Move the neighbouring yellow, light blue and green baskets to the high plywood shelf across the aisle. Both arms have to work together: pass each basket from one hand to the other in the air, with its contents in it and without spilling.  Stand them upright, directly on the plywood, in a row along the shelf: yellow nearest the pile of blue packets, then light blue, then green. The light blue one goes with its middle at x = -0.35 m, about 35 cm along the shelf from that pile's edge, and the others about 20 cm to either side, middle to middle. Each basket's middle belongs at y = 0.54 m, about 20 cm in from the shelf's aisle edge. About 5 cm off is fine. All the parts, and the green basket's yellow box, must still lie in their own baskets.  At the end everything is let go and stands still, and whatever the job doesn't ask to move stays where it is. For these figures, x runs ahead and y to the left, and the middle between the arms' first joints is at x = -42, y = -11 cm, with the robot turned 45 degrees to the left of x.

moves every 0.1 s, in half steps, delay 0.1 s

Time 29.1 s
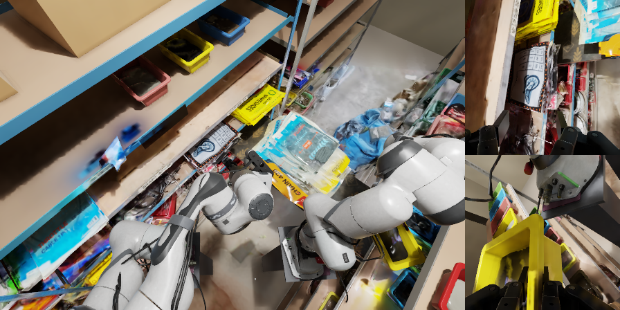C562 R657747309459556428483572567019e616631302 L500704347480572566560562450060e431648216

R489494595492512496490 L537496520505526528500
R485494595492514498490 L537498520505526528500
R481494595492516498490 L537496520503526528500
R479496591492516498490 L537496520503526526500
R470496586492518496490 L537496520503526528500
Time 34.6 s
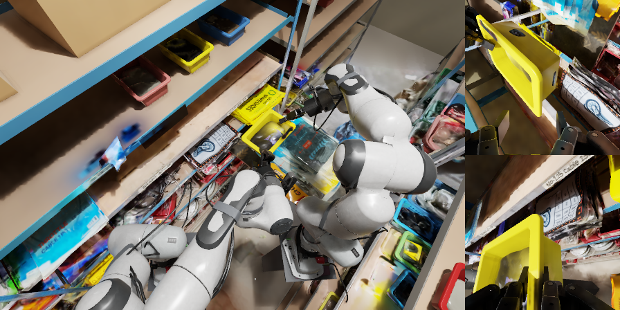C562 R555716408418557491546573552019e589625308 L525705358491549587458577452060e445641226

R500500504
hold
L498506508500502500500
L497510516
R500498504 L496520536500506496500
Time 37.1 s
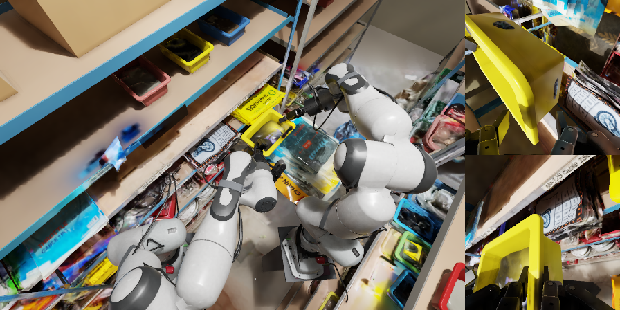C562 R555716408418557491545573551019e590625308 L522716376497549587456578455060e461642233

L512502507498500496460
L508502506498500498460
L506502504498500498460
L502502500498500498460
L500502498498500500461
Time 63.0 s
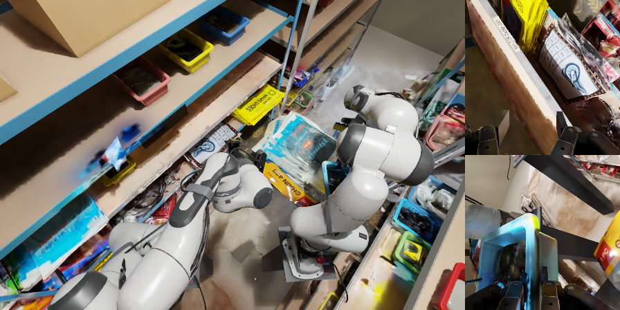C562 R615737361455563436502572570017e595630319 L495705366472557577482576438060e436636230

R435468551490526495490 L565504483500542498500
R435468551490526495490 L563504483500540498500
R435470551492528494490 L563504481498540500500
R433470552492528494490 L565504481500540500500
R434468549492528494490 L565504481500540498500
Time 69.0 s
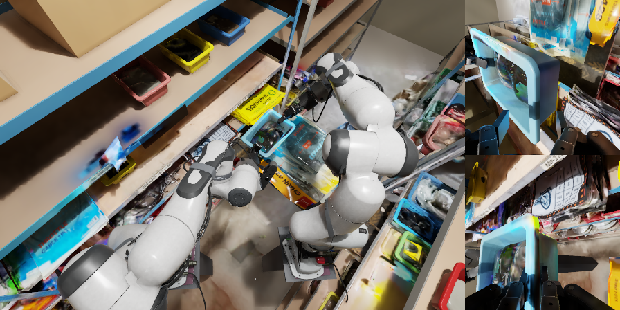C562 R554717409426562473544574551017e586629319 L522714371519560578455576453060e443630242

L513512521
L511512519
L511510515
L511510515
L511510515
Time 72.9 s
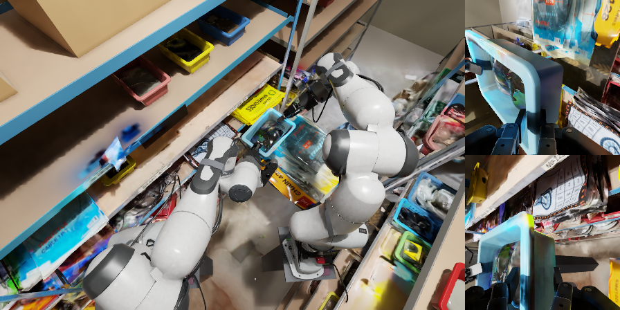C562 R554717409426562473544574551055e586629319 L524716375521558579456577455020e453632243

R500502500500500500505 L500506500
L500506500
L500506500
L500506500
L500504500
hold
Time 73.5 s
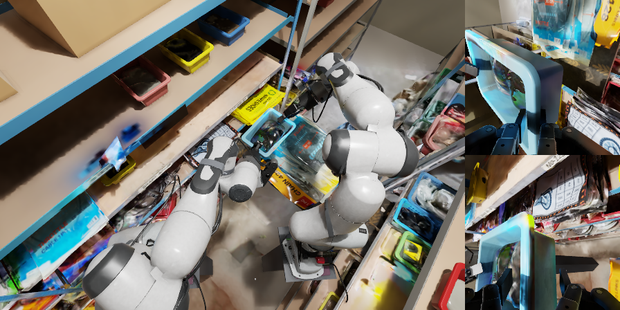C562 R554717409426562473544574551060e586629319 L524717375521559578456577454020e453632244

hold
hold
R508496504
R516490507
R536478506500498500500 L494498504500496500490
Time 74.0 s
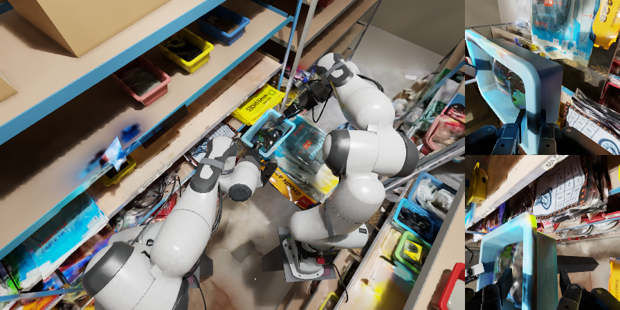C562 R554717409426562474544574551060e586629319 L524717375521559578456577454020e452632244

R554468505500496500500 L490498507500494500490
R576470494500488500500 L475498513500484500490
R591476481500482498500 L461498520498476500490
R577488482500482498500 L461498518498476500490
R575502472502480500500 L457498518498474500490
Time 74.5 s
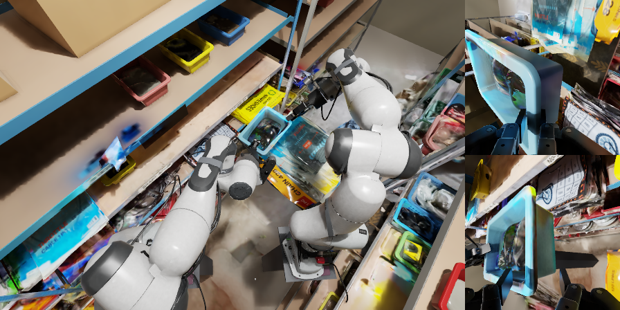C562 R565713406427562471542574552060e588629319 L520716378516559579460577450020e452631245

R572514460502476500500 L451498519498470502490
R574518452502474500500 L447500521498466502490
R577518448502472500500 L445498521498464502490
R579518446502472502500 L445496523498464500490
R579516446502472502500 L447494525498464500490
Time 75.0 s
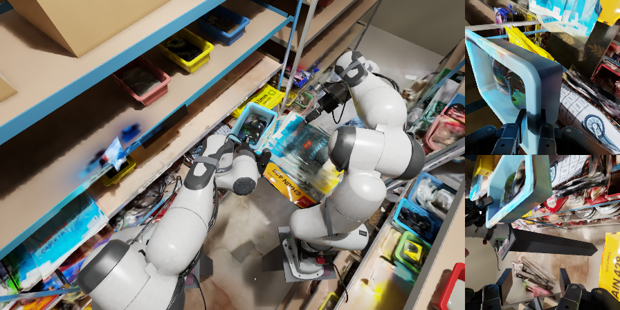C562 R579716396432562460534574558060e591630320 L508716383498560580471576442020e451631245

R579516446502472502500 L445492525498464500490
R581518444502472502500 L443494527498464500490
R579516446500472502500 L443494529498464502490
R579516444500472502500 L442494531498462502490
R579518442500472502500 L442494533498462502490
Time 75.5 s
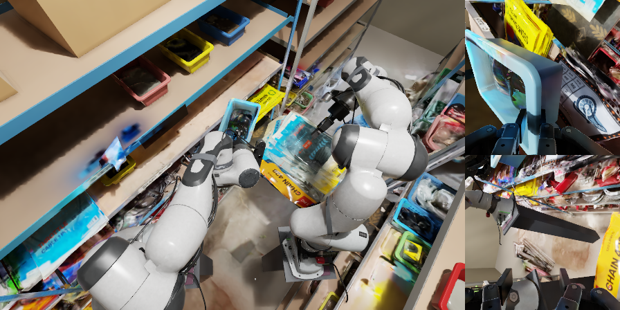C562 R591720386438561452526575562060e593631321 L498715388483561578483576437019e451630247

R579516444502472502500 L446496531498462502490
R579516442502472502500 L445498529498462502490
R579516440502472502500 L445498529498462502490
R577516438500474504500 L447498527498464504490
R575518436500474504500 L445498523498464504490
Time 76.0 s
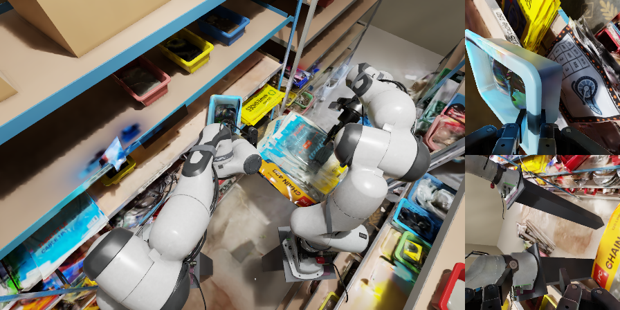C562 R605724375446562443516574565060e595631321 L486715394467561572498575434019e453629252

R577520434500474504500 L443500519498464504490
R575518436500474504500 L443500515498464502490
R575518436502472504500 L436502505498466502490
R577520436502472504500 L430502498498466504490
R575520438502474502500 L427504492498468504490
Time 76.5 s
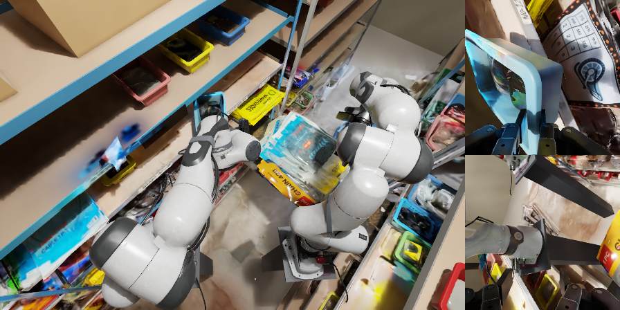C562 R619727363454560435505575566060e597631320 L474715397453562563511575435019e455628257

R577524438502474502500 L423504482498468504490
R579524438504474502500 L417504476498468504490
R577524440504474502500 L412504471500470504490
R577524438504472502500 L404506465500470506490
R577522438504472502500 L398506461500470506490
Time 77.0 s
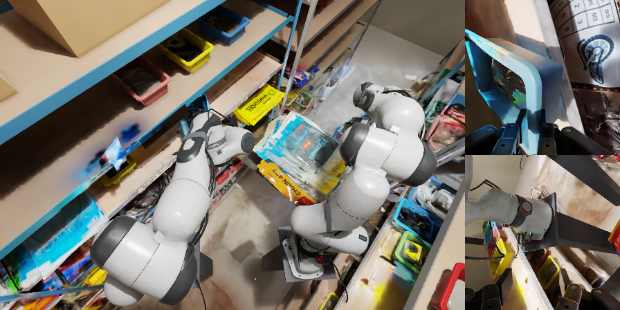C562 R632731352464559428495576565060e598631320 L460716395444563553523574437019e456628258

R573522438506472502500 L398504459500470508490
R573524436506472502500 L398500459502470508490
R573526434506472504500 L396500457502468508490
R567526434506472504500 L400500457502470508490
R565530435506472502500 L398500457500470508490
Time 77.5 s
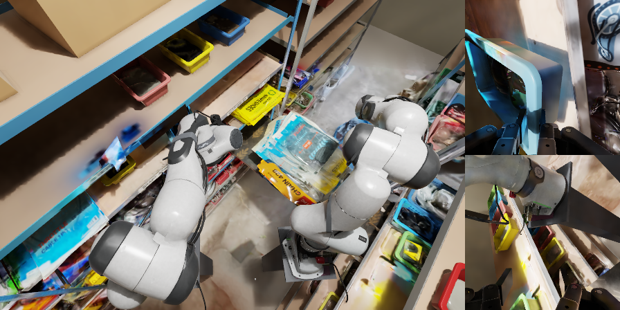C562 R646737341475559423484576563060e600631318 L442718391435563543534574442019e456629257

R563534435506470502500 L398500455500470508490
R561536435506470502500 L400500457500470508490
R559538435506470504500 L406502459500472508490
R559540433506468504500 L410504461500472508490
R557540435506470504500 L416504464500474508490
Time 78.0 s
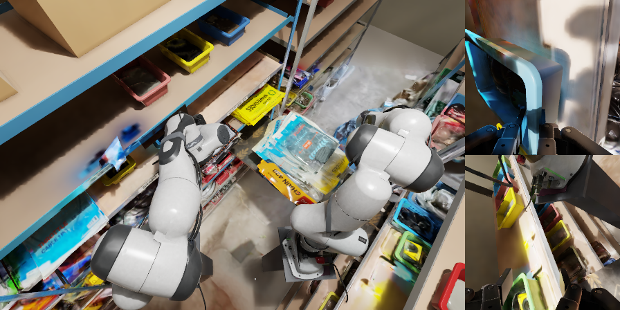C562 R657745329487559420474576560060e601631317 L426720386429563532543574449019e457629257

R557540435504470504500 L426506470498478508490
R557540435504468504500 L437508477498482508490
R557540439506468504500 L445510481498484508490
R557542439506468504500 L459514488498488508490
R559542437506468504500 L470518494498492508490
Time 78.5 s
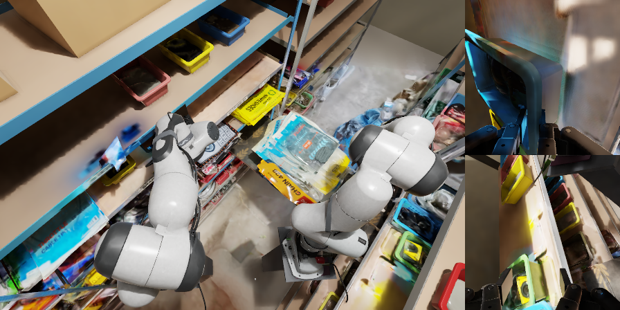C562 R668754317500559419464575555060e603631315 L415722384426563524549575455019e458629260

R557540439504470504500 L478520497496494508490
R557542439504470504500 L486520499496496508490
R557542441504470504500 L490516501496498508490
R553542447504472504500 L492510502498498508490
R540532460502478504500 L496506502498500508490
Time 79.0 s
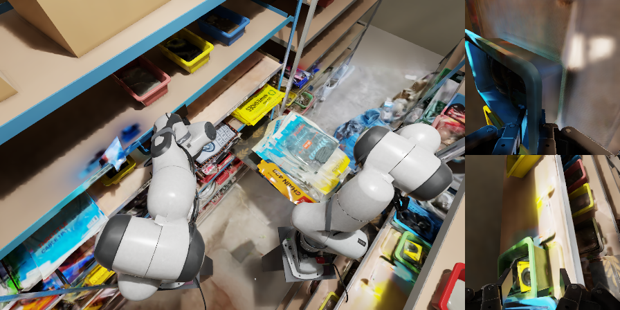C562 R678762306513560421455575549060e605631313 L412726383425562521549575455019e458628263

R536528468502480504500 L496502502498500506490
R533526476502480504500 L496502502498500506490
R533524478502482504500 L496504502
R529522478502484504500 L496504502
R527518481502486504500 L498504502498500506490
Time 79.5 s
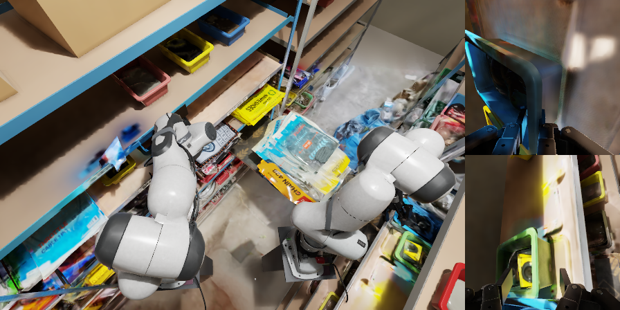C562 R683767300520560423451575545060e607631313 L412726384424561521548575456018e458628264

R523516485502488504500 L498504500
R521514487502488504500
R521514489500488504500 L498502498
R521514489500488504500 L498502498
R519514489500490504500 L498502496
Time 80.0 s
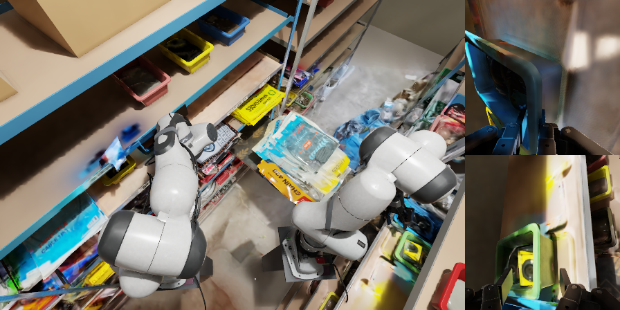C562 R685768298523560423449574543060e608632313 L412726384423560521547576455018e459628265

R518510491502492504500 L498502496
R514508495502494504500 L498502496
R512506497502494504500 L498502496
R510504499502494504500 L498502496
R510504499502494504500 L498502496
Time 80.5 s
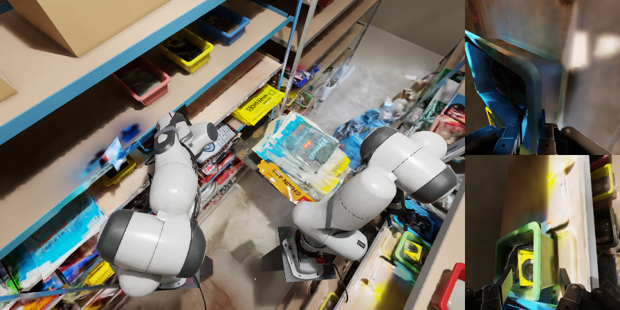C562 R686769297523560424448574543060e609632313 L412726384423560521547576455018e459628265

R510504499502494504500 L498502496
R510502499 L498502496
R506502500 L498502496
L498502496
L498502496
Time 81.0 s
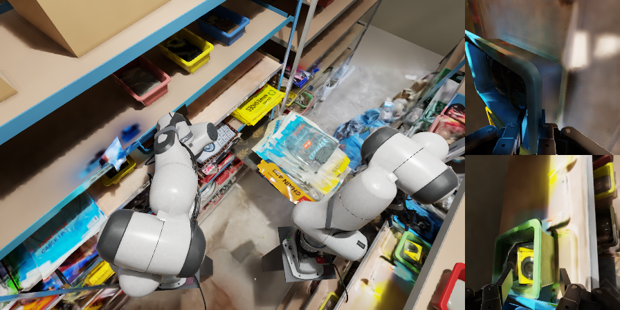C562 R687770296524561425446573542060e610632313 L412726384423560521547576455018e458628265

L498502496
L498502496
L498502496
L498502496
L498502496
L498502496
L500502496
L500502496
R504504492 L500502496498500500533
R505510484 L500502498500500500533
R512524467 L500502498500500500532
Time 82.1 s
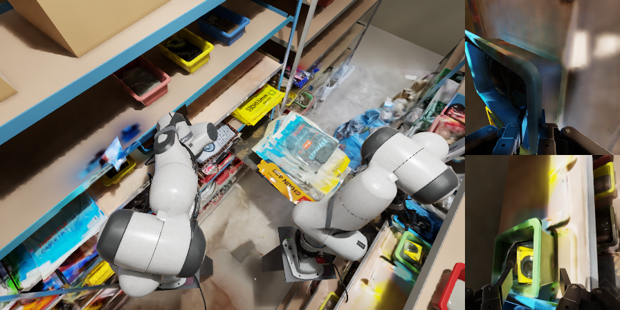C562 R688770296524561425446573542060e611633313 L411726383422560519547576455031e458628265

R518540453 L506502506502502498523
R521550443500504498500 L511500509502504498515
R521554439 L511498509502504498506
R519550445 L511498509
R520544453 L511498509
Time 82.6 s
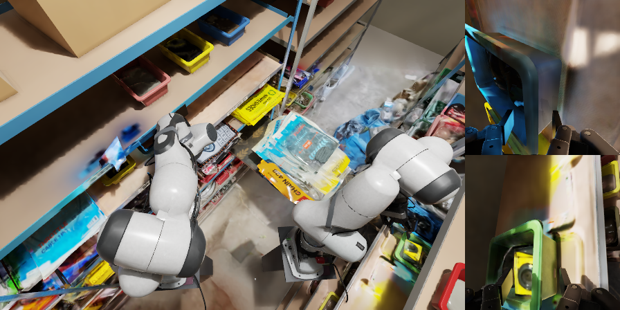C562 R690777287523562425445572542060e615635314 L411726383422560519547576455051e458628265

R520538461 L509498510
R520532465 L506498508
R521526473 L504498504
R519520479500502494500
R517514487500502494500
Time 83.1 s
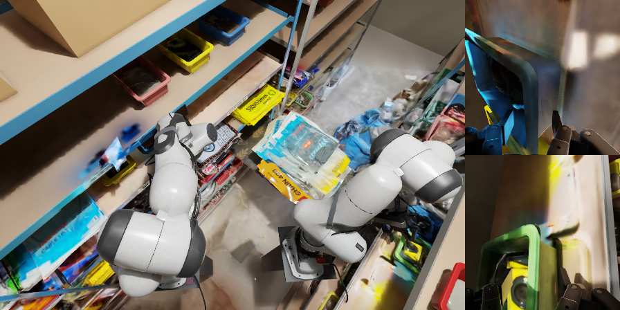C562 R691783280523562425445572542060e619638315 L412726384423560521547576455051e458628265

R516508493500502494500
R514504497500502494500
R512502497500502494500
R512502497500502494500
R512502497500502494500
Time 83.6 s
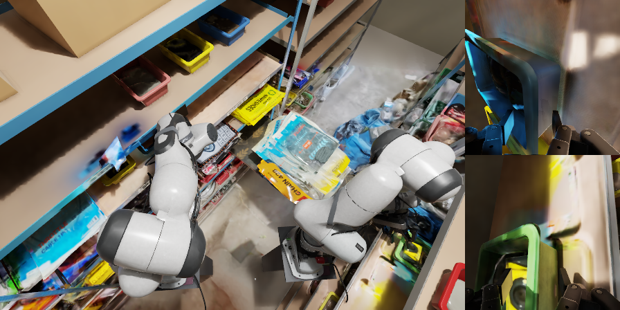C562 R692783280523561424445572542060e620639316 L412726384423560521547576455051e458628265

R510502497500502496460
R506502500500500496460
R504502500500500498460
R500500502500500498460
R500500502500500500463
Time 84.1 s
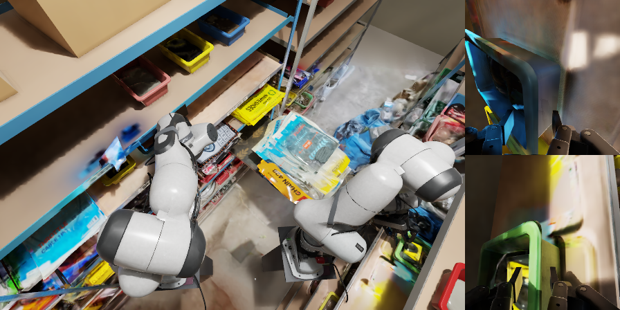C562 R693784279523561424447573543027e621640317 L412726384423560521547576455051e458628265

R500498502500500500473
R498498500500500500482
R498498500500500500482
R498498500500500500482
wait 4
R498490500
R498484498
R496476496
R496468496
R494464494
R492458492
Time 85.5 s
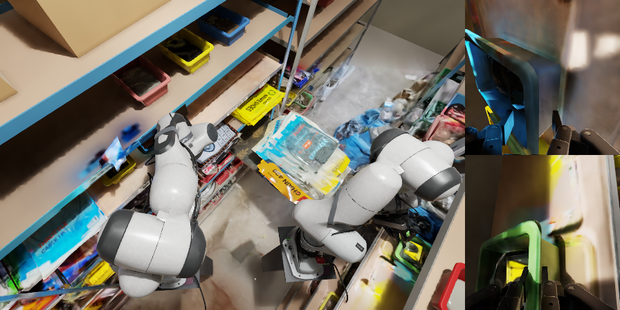C562 R693783280524561425447573543017e620640317 L412726384423560521547576455051e459628265

R492460492
R491456490
R491454490
R491456490
R493458490
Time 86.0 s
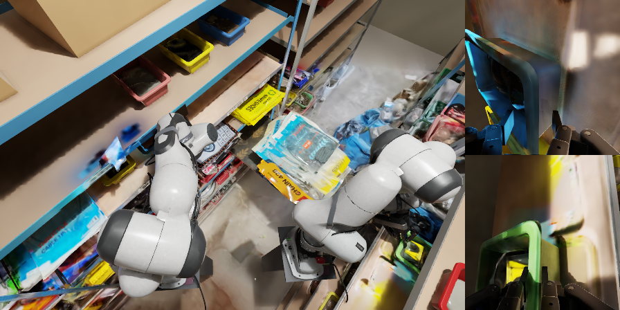C562 R693781280524562426448573544017e619638315 L412726384423560521547576455051e459628265

R493462490
R493466490494498502490
R495468488494498502490
R495468488494498502490
R498472492
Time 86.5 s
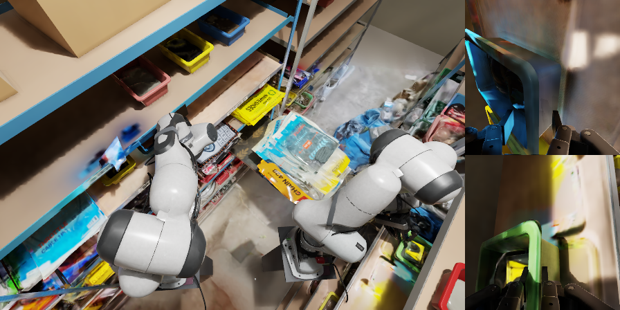C562 R692779279524561425447573543017e618636314 L412726384423560521547576455051e459628265

R498480496
R498488498
hold
hold
R502504500
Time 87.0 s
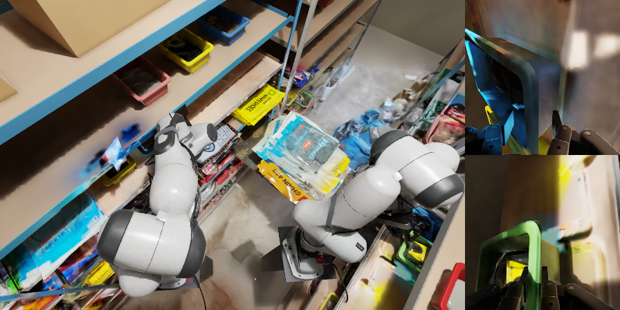C562 R692776278524561425447573542017e615634311 L412726384423560521547576455051e458628265

R502506500
R504504500
R504504500
R502496504 L506496500
R500486508500502500490 L512490497
R493458520500504500490 L528478493
R488434535500506500490 L541466488
R488440535502506500490 L535470488
R476438547504510500490 L545464488500502500510
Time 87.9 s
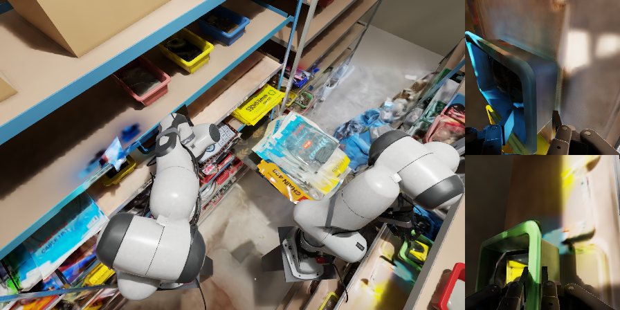C562 R692770280524559423448574541017e612632309 L416724383423560522546576454051e458629262

R465438554504514502490 L553460485500504500510
R459442552504514502490 L555460485500504500508
R451448565504516502490 L567460482500510500500
R446454573504518502490 L575460480500516500500
R444462573502518502490 L575464478498518500500
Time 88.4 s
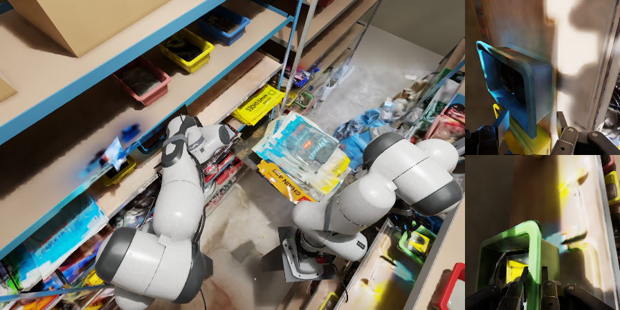C562 R685760289518560422452574546017e606628306 L427718380425560528543576452061e458631253

R444468577502520502490 L577466474498522502500
R442472581502522502490 L577470472498524504500
R442474581502524500490 L577474470500526504500
R442476583502524498490 L576476468500528502500
R440476585502524498490 L576476466500528502500
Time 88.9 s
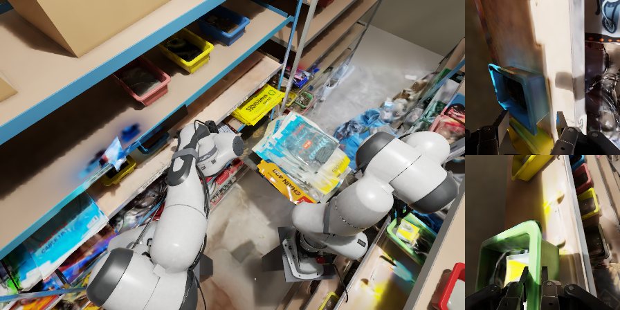C562 R674755302508561421455573552017e602627306 L443712377430558541532577445061e454634242

R440478583500526496490 L574476468498528502500
R440478585500526496490 L575480472498530502500
R440478585500526496490 L575484474498530502500
R440482585500526496490 L575488476500530502500
R440484587498526496490 L575492480500530502500
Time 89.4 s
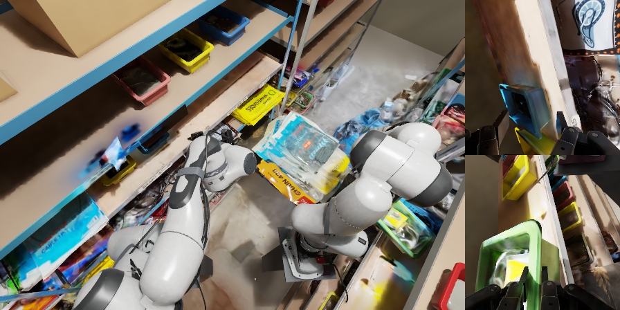C562 R662750316498562421462572558017e599627309 L459708372438557554519578440061e448637232

R441486589498528496490 L575496482500532500500
R441486589496528498490 L573500484498532500500
R441488589496528498490 L573502486498534500500
R441488591496528498490 L575502486498534500500
R441490591496528498490 L573502486498534500500
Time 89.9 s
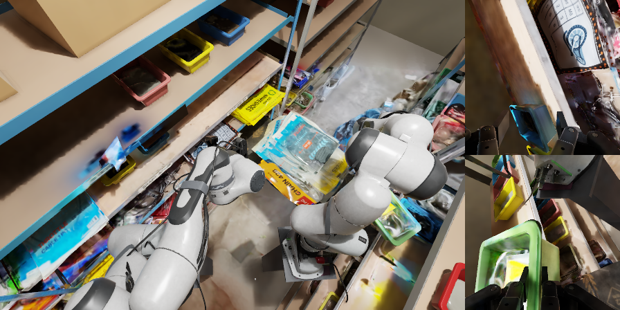C562 R651745329487562422470572563017e598628313 L473706368450556566504578438061e442639227

R439488591496528498490 L573502486500534500500
R437488591496528498490 L575502486500534500500
R437488591496526498490 L573500488500534502500
R433488590496528498490 L573500488500534502500
R428488588496530498490 L574498490500534504500
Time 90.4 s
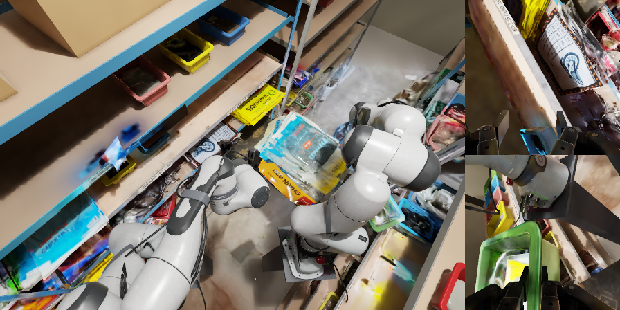C562 R640741343477562425479572566017e598630317 L488705365465556575491578438061e437640225

R428488584496530498490 L574498490500534504500
R424486582496530498490 L574500490500534504500
R422486580496532498490 L576502490500536504500
R420486576496532498490 L576504490500534504500
R418486576496532500490 L578504490498534502500
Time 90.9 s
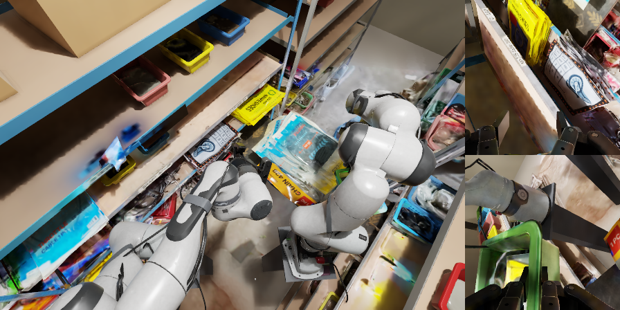C562 R625737356465562430491572569017e597631320 L503704362482554582474578443061e434639225

R416484574494534500490 L577506488498534502500
R416484574494534500490 L579508488498534502500
R414484575494534500490 L572508490498532504500
R414484577496532500490 L566510493496528504500
R414482575496532500490 L562510493496526502500
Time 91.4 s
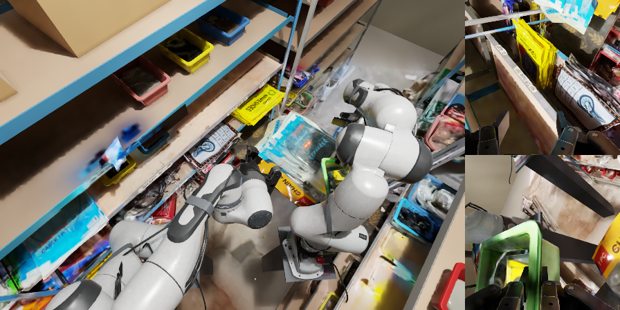C562 R611733367454562437502572569017e595631321 L515703359498553585462578450061e433639226

R412480575494532500490 L552508495496520502500
R410478575494534500490 L542506498496516500500
R412476573494534500490 L536506500496512500500
R412474573496534500490 L528504503496510500500
R412474573496534502490 L522504503496506500500
